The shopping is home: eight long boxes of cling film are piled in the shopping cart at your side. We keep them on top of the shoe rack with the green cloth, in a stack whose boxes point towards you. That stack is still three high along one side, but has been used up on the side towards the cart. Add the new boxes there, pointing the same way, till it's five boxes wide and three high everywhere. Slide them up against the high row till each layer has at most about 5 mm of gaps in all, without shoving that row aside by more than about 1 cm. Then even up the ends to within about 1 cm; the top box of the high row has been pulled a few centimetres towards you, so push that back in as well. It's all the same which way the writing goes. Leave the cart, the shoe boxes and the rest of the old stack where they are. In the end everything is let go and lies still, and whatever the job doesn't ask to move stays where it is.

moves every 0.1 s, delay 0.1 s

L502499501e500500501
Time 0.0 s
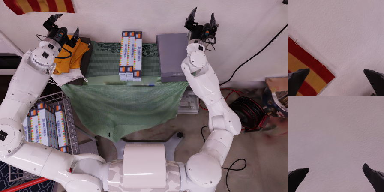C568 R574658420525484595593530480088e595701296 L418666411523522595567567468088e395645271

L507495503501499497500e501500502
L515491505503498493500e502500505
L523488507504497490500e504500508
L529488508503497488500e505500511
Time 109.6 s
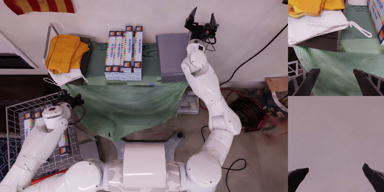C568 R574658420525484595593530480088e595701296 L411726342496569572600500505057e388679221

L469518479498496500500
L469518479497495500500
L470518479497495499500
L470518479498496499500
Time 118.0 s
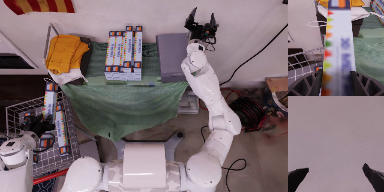C568 R574658420525484595593530480088e595701296 L387716313502563578600500498037e411666189

hold
L507497506
L513496512
L522495520
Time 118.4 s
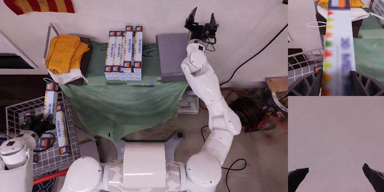C568 R574658420525484595593530480088e595701296 L389715314502563578600499498037e409667190

L527494525
L530493526
L530493526
L529493526
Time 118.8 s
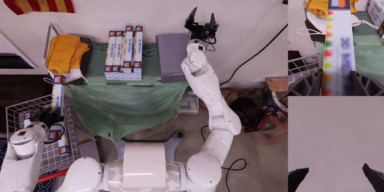C568 R574658420525484595593530480088e595701296 L399713324501563578600499499037e403669196

L530493526
L530493526
L530494526
L529494526
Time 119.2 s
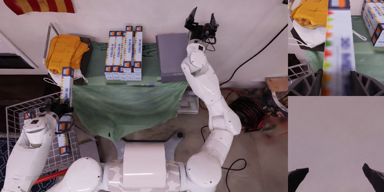C568 R574658420525484595593530480088e595701296 L409711334501563578600499499037e394671207

L530494527499501501490
L530494528
L530494528e484499547
L527496527499502500490
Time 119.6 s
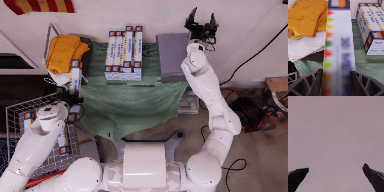C568 R574658420525484595593530480088e595701296 L418709343501564577600500499037e388672222

L527498527497502500490
L526498528
L527497530498501501490
L526498530497501501490
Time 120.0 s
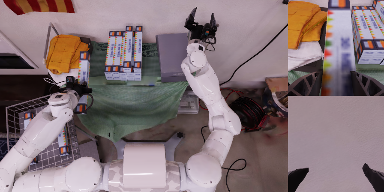C568 R574658420525484595593530480088e595701296 L428707355501566575600500499037e384673243

L528497530497502500490
L526497530497501500490
L525497531497501500490
L525497531497501500490
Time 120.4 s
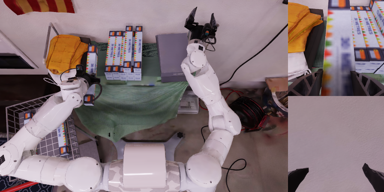C568 R574658420525484595593530480088e595701296 L438707367502570571600500498037e387675263

L523497531497500500490
L523498531496501501490
L522499531496501501490
L523499531496500500490
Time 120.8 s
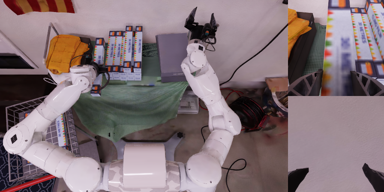C568 R574658420525484595593530480088e595701296 L446707379501574567600500498037e394676280

L523499531495500500490
L522498531495501501490
L521498532496501501490e528485531
L522499532496500501490e530483529
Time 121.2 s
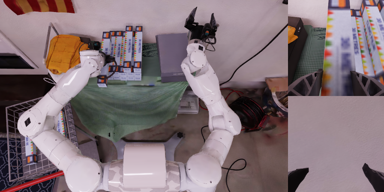C568 R574658420525484595593530480088e595701296 L453707392501579562600500498037e404674294

L522497531496500500490
L522501532496501500490
L519506533497501500490
L518507532497501500490
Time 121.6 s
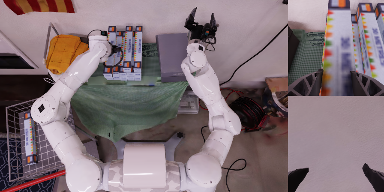C568 R574658420525484595593530480088e595701296 L460708405501582558600500499037e417670304

L516512531e535491518
L514515531e535492516
L508513528
L507508517
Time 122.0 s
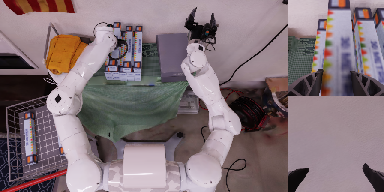C568 R574658420525484595593530480088e595701296 L464713417501582557600500498037e428668311

L506514506
L504519502
L502521500e503499501
L502517500e503496501
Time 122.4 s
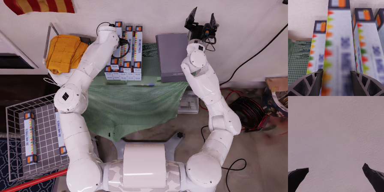C568 R574658420525484595593530480088e595701296 L465718419502583556600499498037e433669312

L500509501
L502506501
L502507501
L501510500
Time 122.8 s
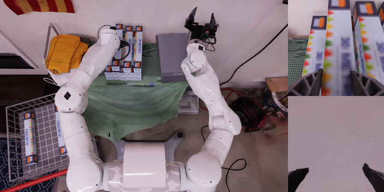C568 R574658420525484595593530480088e595701296 L466722420501583556600500498037e433669312

L502510500
L502509499e503496501
L502506499e503495501
hold
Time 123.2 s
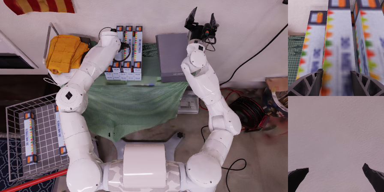C568 R574658420525484595593530480088e595701296 L466725420501583556600500498037e433669312

hold
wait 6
L500500500500500500521
L500500500500500500521
L500500500500500500518
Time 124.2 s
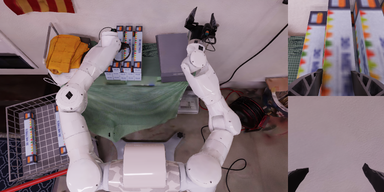C568 R574658420525484595593530480088e595701296 L466725420501583556600500498054e434668312

hold
hold
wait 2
L498481494
L497461489
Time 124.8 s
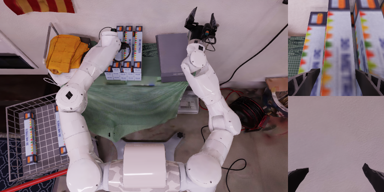C568 R574658420525484595593530480088e595701296 L467724418502583555600499497057e431667311

L487464482503499500500
L480481474505499501500
L476494468503499501500
L475496469503499500500e459493474
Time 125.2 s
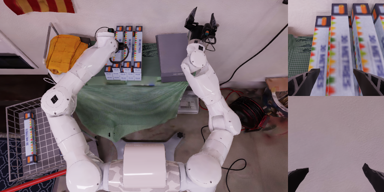C568 R574658420525484595593530480088e595701296 L464715410502581558600500497057e422664306

L475497469504499500500e461495472
L475498468504499501500
L476498468504499501500
L476499468504499500500
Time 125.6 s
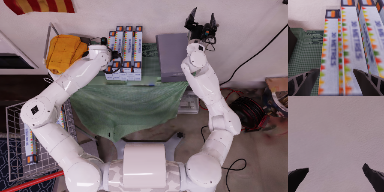C568 R574658420525484595593530480088e595701296 L456714396503577563600500496057e406663295

L475500469504498500500
L475500469504498500500
L476500467504499500500
L476499468504499501500
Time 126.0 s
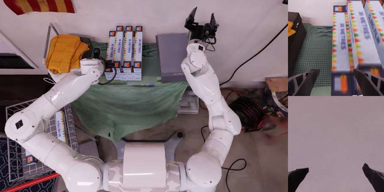C568 R574658420525484595593530480088e595701296 L449714383503574568600499496057e395666282

L476500468503498501500
L476501468503498500500
L476501469503498500500
L476503469503498499500
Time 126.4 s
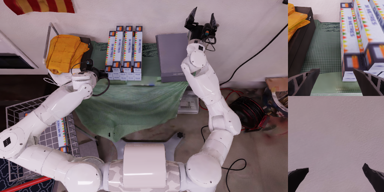C568 R574658420525484595593530480088e595701296 L441714371502570571600501497057e388669267

L476505469502498499500
L475507470502497500500
L475510471501497500500
L475514471
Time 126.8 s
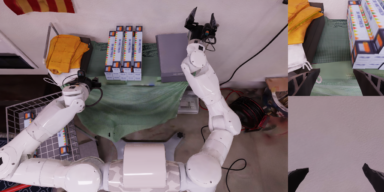C568 R574658420525484595593530480088e595701296 L433716359501568574600501499057e384674251

L474515472499497499500
L474517474499496499500
L474519475499495499500
L473520476498495499500
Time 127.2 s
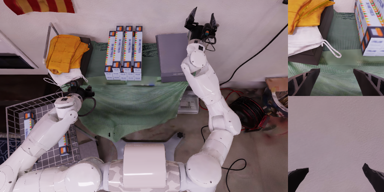C568 R574658420525484595593530480088e595701296 L423721350498568573600500502057e384678236

L473521477497496499500
L473523478497495499500
L474523478497495499500
L475523478497496500500
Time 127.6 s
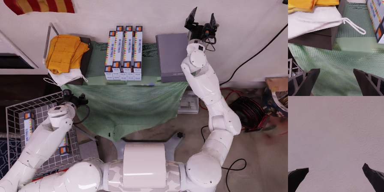C568 R574658420525484595593530480088e595701296 L414729342496570571600499507057e387680224

L473523478496495500500
L473523478496495499500
L473522479497495499500
L472524478497495500500
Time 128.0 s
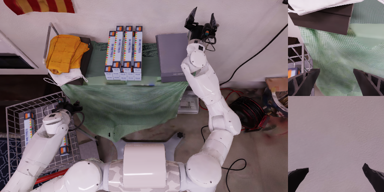C568 R574658420525484595593530480088e595701296 L406736335493572569599499511057e390680216

L473523478497495500500
L473523477497495499500
L472523478497495499500
L472523478496495500500
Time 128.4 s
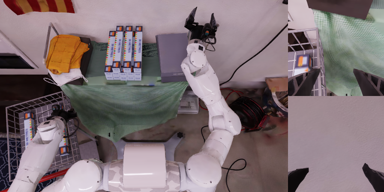C568 R574658420525484595593530480088e595701296 L395746326490575566599499516057e393679208

L473522478496495500500
L473522478497495500500
L473522478497495500500
L475525478497496499500
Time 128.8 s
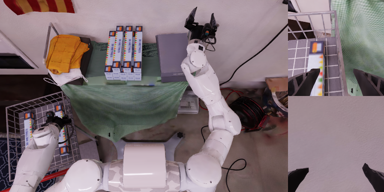C568 R574658420525484595593530480088e595701296 L385754319486577562598500522057e396678205

L476526479498496499500
L478525480498496500500
L486517487498498500500
L490515490
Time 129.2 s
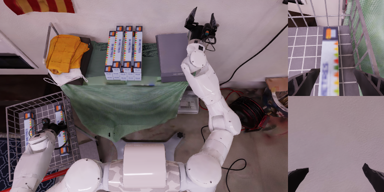C568 R574658420525484595593530480088e595701296 L378762312485578560597500525057e396677204

L490515492
L491516491
L493513493
L494511495
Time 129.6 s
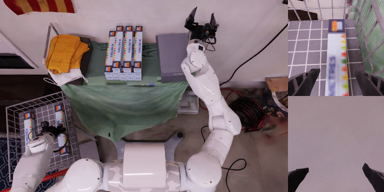C568 R574658420525484595593530480088e595701296 L375768310485578560597500525057e396677205

L495509496
L496508496
L496507496
L496507496
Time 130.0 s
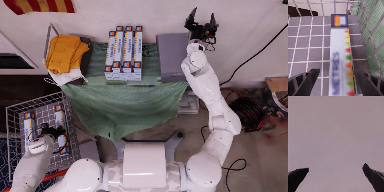C568 R574658420525484595593530480088e595701296 L374770309485579560597500525057e395677205

L496507496
L497504497
L498502498
hold
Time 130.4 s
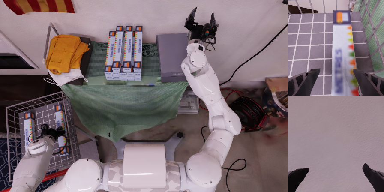C568 R574658420525484595593530480088e595701296 L373772308485579560597500525057e395677206

hold
L499508499499499500525
L499514499499499500525
L498515500500499501514
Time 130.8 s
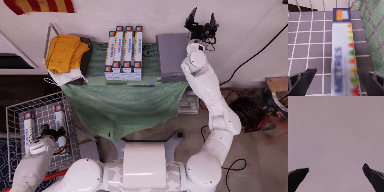C568 R574658420525484595593530480088e595701296 L374775308485579559597499525080e394677207

L497512500
L497509499
L497507500
L497507500
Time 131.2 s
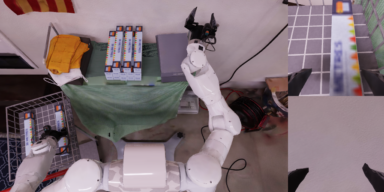C568 R574658420525484595593530480088e595701296 L373779308485579560597499526081e393678209

L497507500
L497507500
L497505500
L497502500
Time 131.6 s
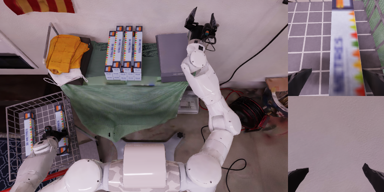C568 R574658420525484595593530480088e595701296 L374782308485579560597499525081e392679210

L497500500
L497500500
L497500500
L498500500
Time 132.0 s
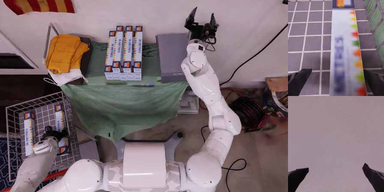C568 R574658420525484595593530480088e595701296 L373782308485579560597500526081e392679211

L498499500
L498499500
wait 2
L499500500500499500460
L499500500500500500460
L500500500500500500460
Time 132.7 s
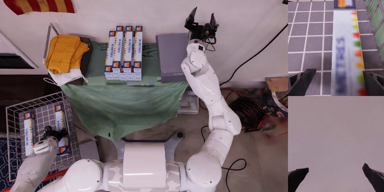C568 R574658420525484595593530480088e595701296 L373782308484579560596500526049e392679211

L500500500500500500460
L500500500500500500461
L500500500500500500465
L500500500500500500465
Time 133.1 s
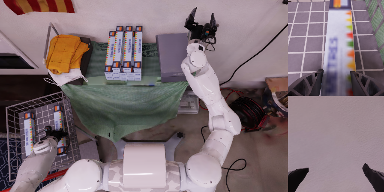C568 R574658420525484595593530480088e595701296 L373782308484579560596500526037e392679210

L500500500500500500465
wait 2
L500492500
L500483500
L500462500
L501447498
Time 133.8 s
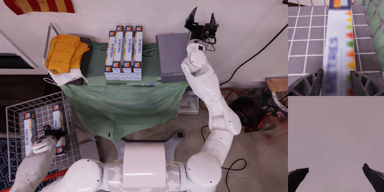C568 R574658420525484595593530480088e595701296 L373775308484579559596501526037e395677207

L501438499
L501440498
L508440502503502500490
L516441505504505500490
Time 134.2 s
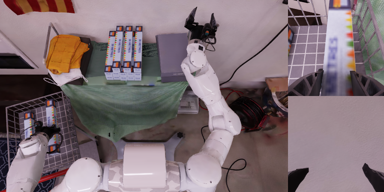C568 R574658420525484595593530480088e595701296 L374750308484578560597500526036e401672198

L528447509506508501490
L536453512509510502490
L543457513509512501490
L542457513510512501490
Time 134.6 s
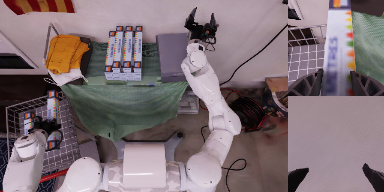C568 R574658420525484595593530480088e595701296 L387731313492572569599500512036e406671193

L542457514510512501490
L542457514510511501490
L526473509506507500490
L510490503502503500490
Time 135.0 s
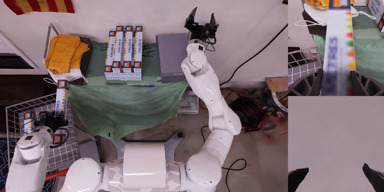C568 R574658420525484595593530480088e595701296 L402716318501563577600501498036e409672190

L501499500
hold
hold
hold
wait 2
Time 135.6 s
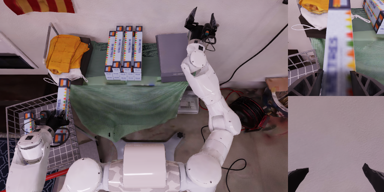C568 R574658420525484595593530480088e595701296 L402716318501563577600501498036e409672190

hold
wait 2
L508497509
L516494519
L523491527
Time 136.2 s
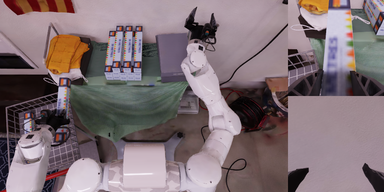C568 R574658420525484595593530480088e595701296 L403715320501563577600500499036e407672192

L525491530
L526492529
L526492529e473494539
L526492530e475494543
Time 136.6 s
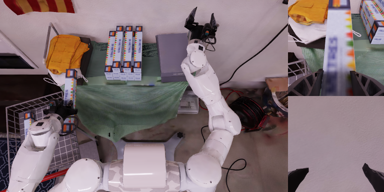C568 R574658420525484595593530480088e595701296 L413711332501563578600499499036e395674207

L524495530
L524495530498501500490
L523495532
L523495532499502501490
